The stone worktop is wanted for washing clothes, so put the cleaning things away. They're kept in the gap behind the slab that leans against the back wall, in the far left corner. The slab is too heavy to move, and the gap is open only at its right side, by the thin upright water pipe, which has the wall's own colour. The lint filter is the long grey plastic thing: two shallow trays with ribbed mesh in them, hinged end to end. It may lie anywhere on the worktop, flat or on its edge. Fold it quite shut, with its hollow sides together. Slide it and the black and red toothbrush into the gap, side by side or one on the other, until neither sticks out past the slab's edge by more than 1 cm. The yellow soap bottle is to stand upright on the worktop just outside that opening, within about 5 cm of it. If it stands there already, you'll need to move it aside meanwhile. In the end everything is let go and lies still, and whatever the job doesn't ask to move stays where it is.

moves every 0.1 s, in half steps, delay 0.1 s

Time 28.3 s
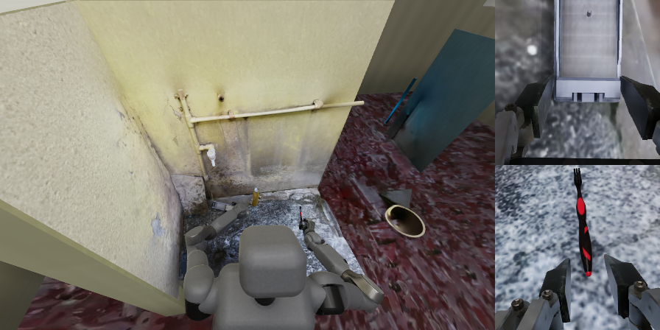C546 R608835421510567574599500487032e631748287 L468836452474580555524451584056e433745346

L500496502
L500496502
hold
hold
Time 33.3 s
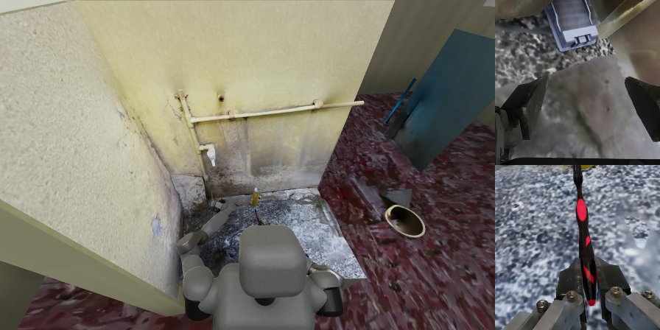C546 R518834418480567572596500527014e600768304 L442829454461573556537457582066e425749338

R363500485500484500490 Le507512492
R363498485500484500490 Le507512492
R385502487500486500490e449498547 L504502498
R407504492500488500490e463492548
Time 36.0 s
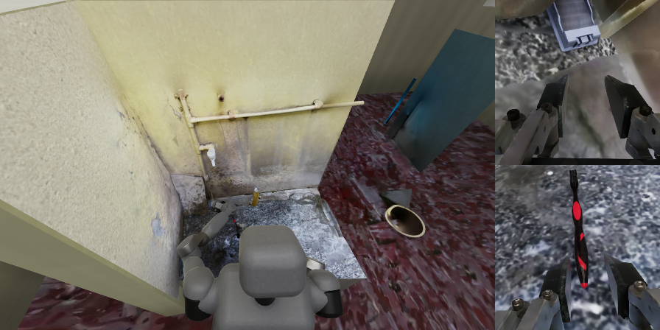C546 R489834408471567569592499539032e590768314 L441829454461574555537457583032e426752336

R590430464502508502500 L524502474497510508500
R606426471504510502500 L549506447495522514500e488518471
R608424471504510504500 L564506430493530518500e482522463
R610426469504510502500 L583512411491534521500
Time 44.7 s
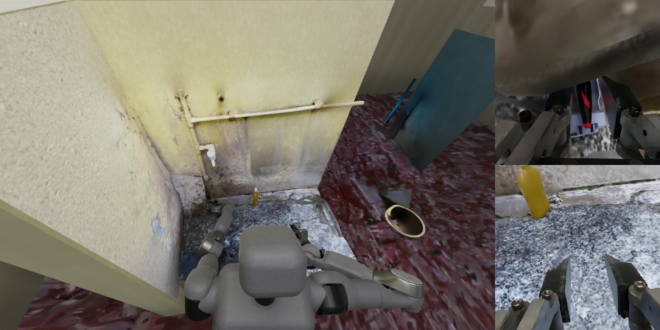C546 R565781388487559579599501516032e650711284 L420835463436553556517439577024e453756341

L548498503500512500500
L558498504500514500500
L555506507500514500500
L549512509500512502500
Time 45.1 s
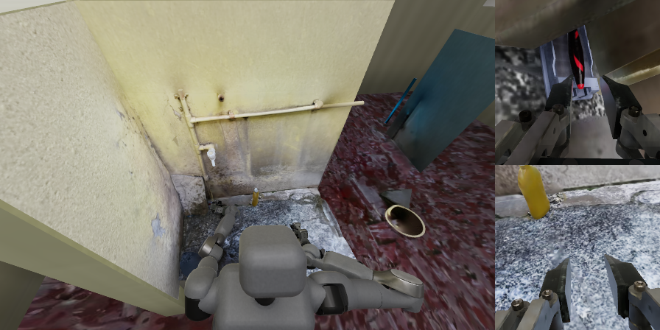C546 R565781388487559579599501516032e650711284 L430835464441553561523439576024e454758339

L539516508500510502500
L530518506500508500500
L512508505
hold
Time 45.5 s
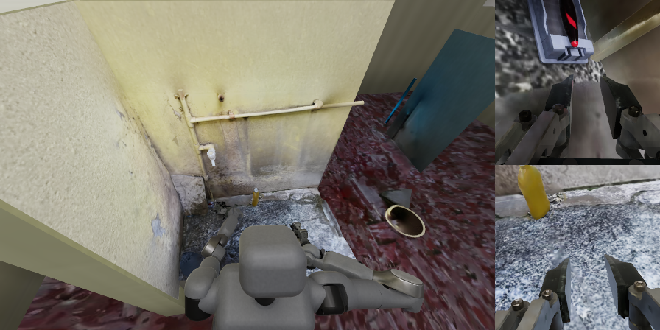C546 R565781388487559579599501516032e650711284 L437839465445553564527439574024e457758339

L498496504
L498498502
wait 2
L488504503500500500476
L478508503500500500476
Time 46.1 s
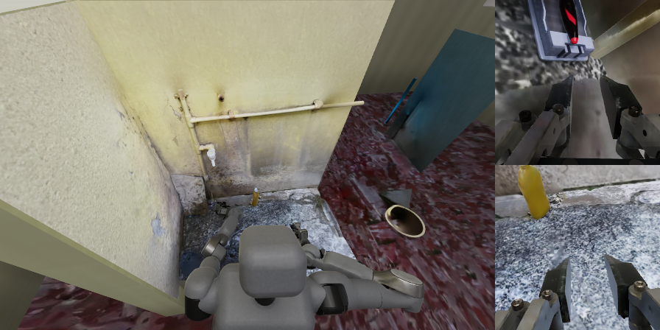C546 R565781388487559579599501516032e650711284 L437838466445553564527438574016e457758339

L472512500500500502484
L470514500
L466510494
L463502492
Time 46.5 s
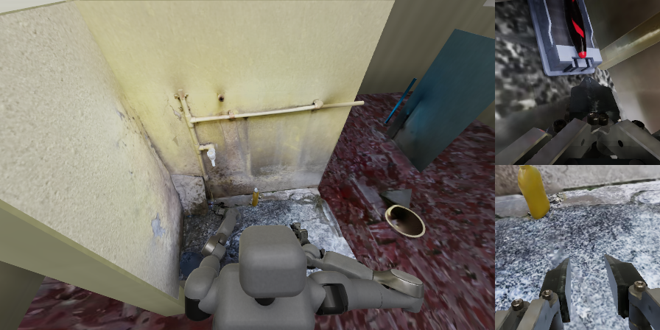C546 R565781388487559579599501516032e650711284 L431840466445553565528439574000e456758339

L463502490
L467502490
L465502488
L465502488
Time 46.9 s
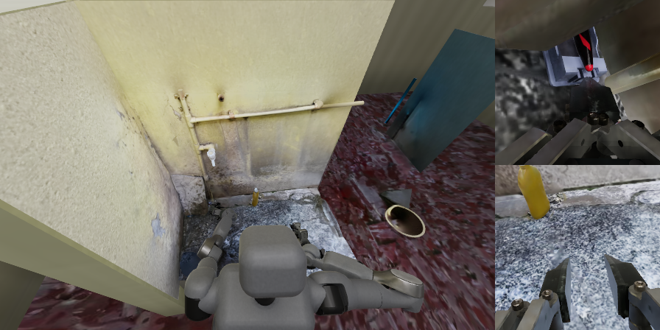C546 R565781388487559579599501516032e650711284 L424840464445552565528439574000e451759337

L467502490
L469502490
L482502493
L494504494
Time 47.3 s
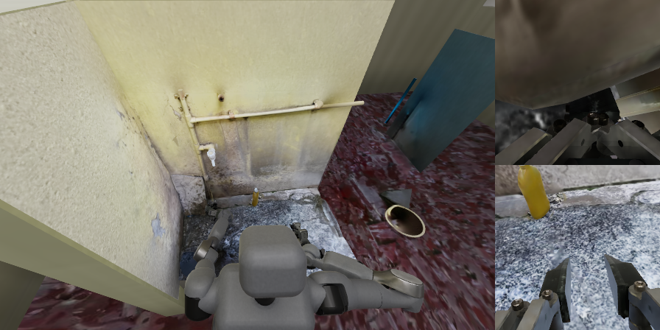C546 R565781388487559579599501516032e650711284 L418840463445552565528439574000e447760335

hold
hold
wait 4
L515492489500498500540
L531482480500498500540
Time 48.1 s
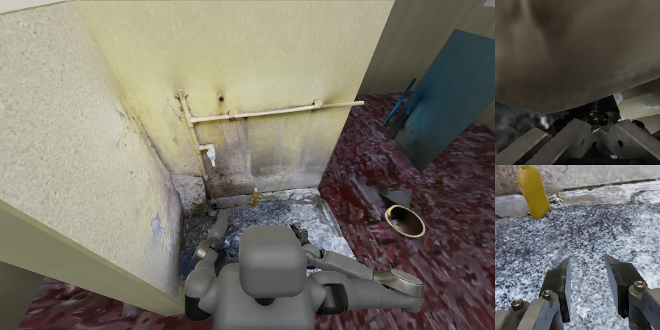C546 R565781388487559579599501516032e650711284 L419840461444553563527439575006e446762333

L561468474500502500540
L576458469502504500534
L603450484503522512521
L616446495503540524511
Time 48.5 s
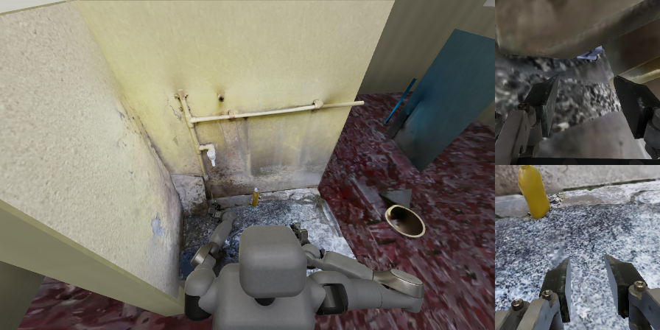C546 R565781388487559579599501516032e650711284 L432833456445551566533440573056e443765326

L626448500504548530500e489520459
L628448502504550532500e492516466
L632450500502548530500
L628446502502548532500
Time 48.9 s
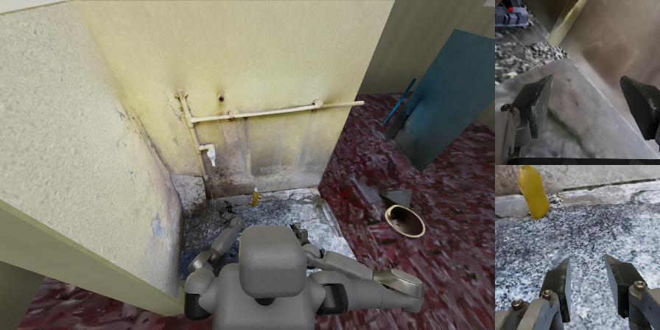C546 R565781388487559579599501516032e650711284 L457822456461538584568451554058e440768321

L630444504504550532500
L628444504504550532500
L629440506504550534500
L629440506504550534500
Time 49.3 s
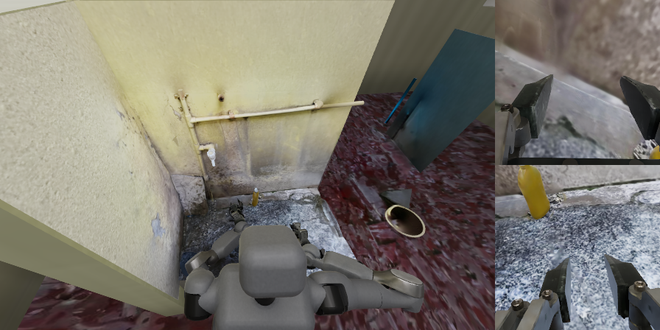C546 R565781388487559579599501516032e650711284 L482812457484530594592470525058e435766322

L629440506506550532500
L627440504506550532500
L610448503504544530500
L596452504504538526500e498480530
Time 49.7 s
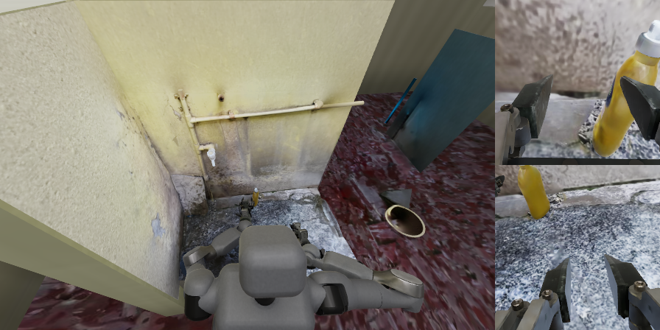C546 R565781388487559579599501516032e650711284 L507801457511527596599491491058e432761328

L564466504503526518500e501488520
L538478502503514510500
L518490501500506506500
L510498499
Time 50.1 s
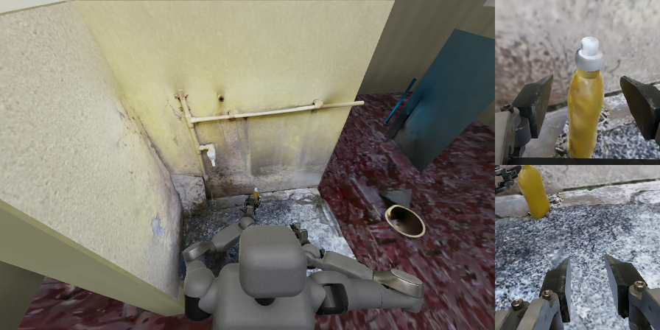C546 R565781388487559579599501516032e650711284 L516796458520527594598501479058e432759331

L504498500
hold
hold
hold
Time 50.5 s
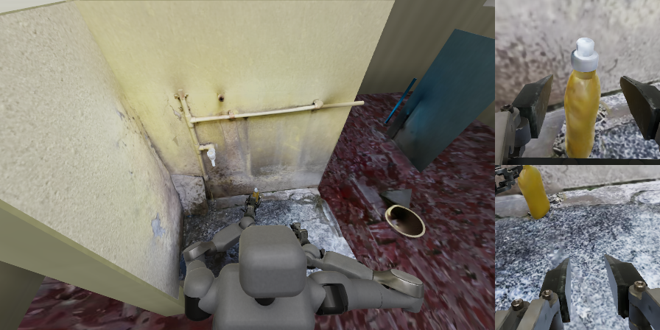C546 R565781388487559579599501516032e650711284 L516796458520527594598501479058e433758332

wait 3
L503506518
L508510536
L511514551
L508516560
L502514556
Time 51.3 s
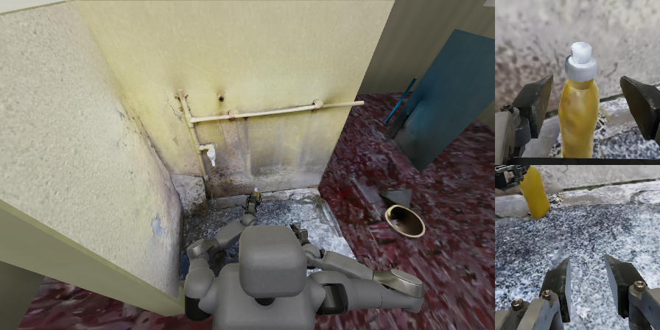C546 R565781388487559579599501516032e650711284 L519799466521527594598501478058e438757336

L499512548
L500508526
L499502510
L498500502
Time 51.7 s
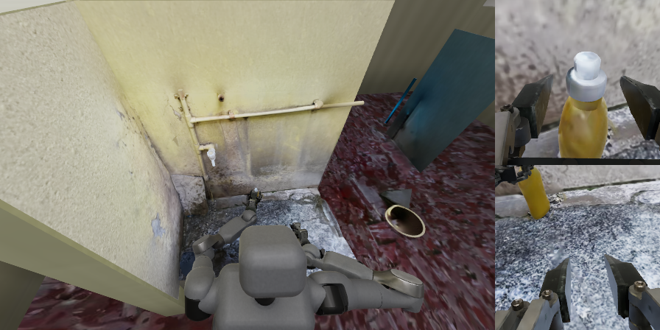C546 R565781388487559579599501516032e650711284 L519800472520528594598501479058e443756339

hold
hold
L500498502502500498460
L498498502502500498460
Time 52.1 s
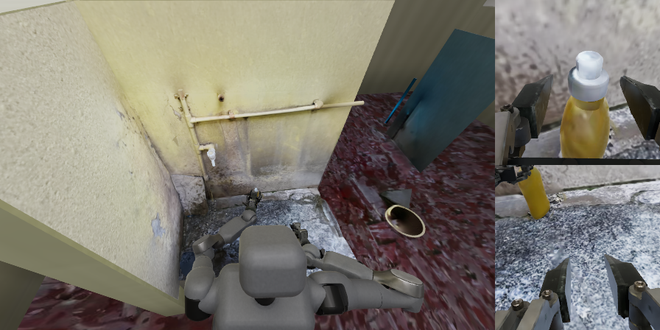C546 R565781388487559579599501516032e650711284 L519800472520527594598501479049e443756339

L498502500500500500460
L500502498500500500470
L500502498500500500470
L500502498500500500470
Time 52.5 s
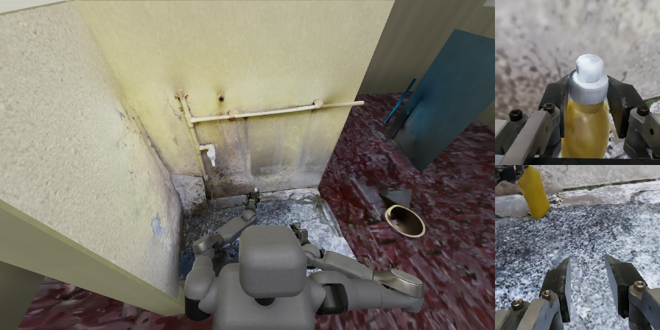C546 R565781388487559579599501516032e650711284 L519800472520527594598501479030e442756339

L498484498
L498464498
L470458500500494500490
L446454499504488498490
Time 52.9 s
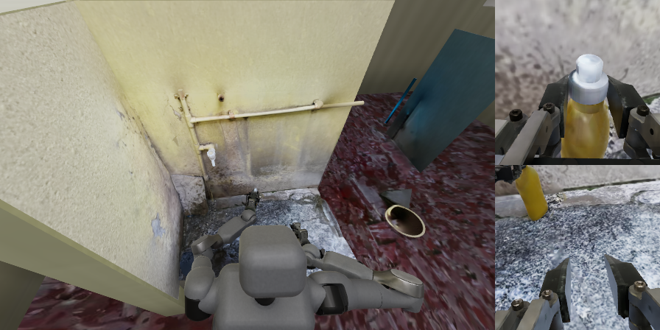C546 R565781388487559579599501516032e650711284 L517798471518529594598501480030e439756338

L416466495504482498490
L399482490504478498490
L393486489504478498490
L393486489504478498490
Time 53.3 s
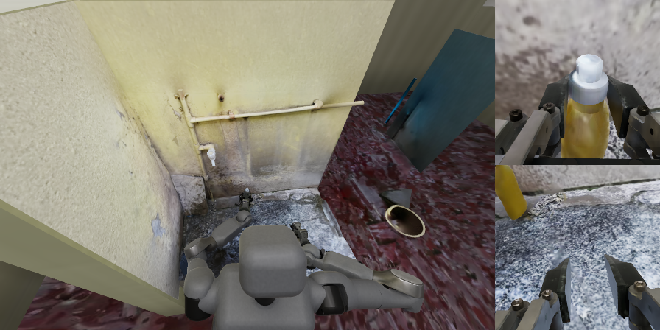C546 R565781388487559579599501516032e650711284 L496796469504528596600502495030e431756334

L393484491504476498490
L393484491504476498490
L393486491504478498490
L389486491504478498490
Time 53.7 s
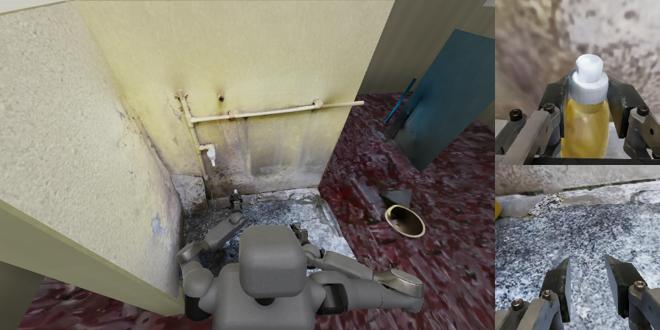C546 R565781388487559579599501516032e650711284 L473797466488528595599502512030e424758328

L389486491504476498490e478510469
L389486491504476500490e484512469
L391490489502476500490
L387490489502476500490
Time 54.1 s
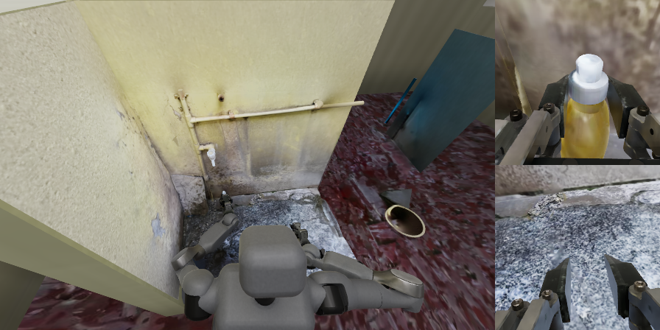C546 R565781388487559579599501516032e650711284 L450798463472528592596502529030e419759323

L412486496504482500490
L432484498504486500490
L458486501504490498490
L470488502504494500490
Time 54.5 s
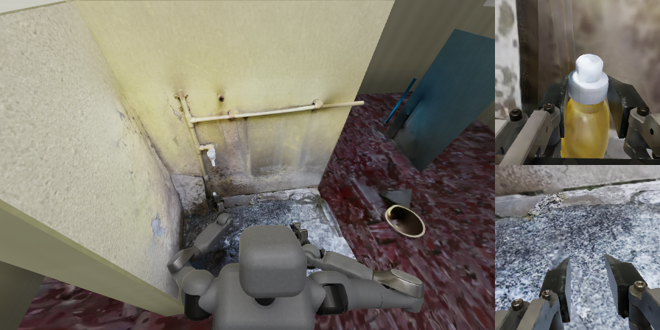C546 R565781388487559579599501516032e650711284 L436797461462528588592501539030e417758320

L486488503
L492486504e504504496
L498484506e506504498
L500486506
